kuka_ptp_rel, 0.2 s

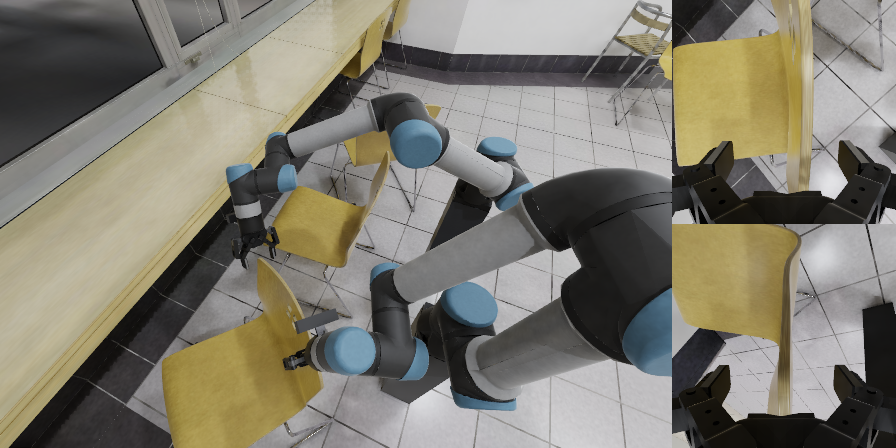R joints -151 -31 51 -104 -56 52, 581 328 56, -34 46 -82, -48 -84 -27, 83. L joints -158 -95 149 -164 -102 65, 309 519 94, 38 -6 -92, -65 -72 -22, 83. Camera 171 672 887, 24 -55 -80, -92 -40 0

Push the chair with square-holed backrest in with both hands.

R: PTP_REL {A1 0.45, A2 0.61, A3 0.43, A4 -1.46, A5 0.13, A6 0.54}
R: GRIP(42.7)
L: PTP_REL {A1 -0.27, A2 2.92, A3 0.38, A4 -3.50, A5 -0.02, A6 -0.37}
L: GRIP(42.8)
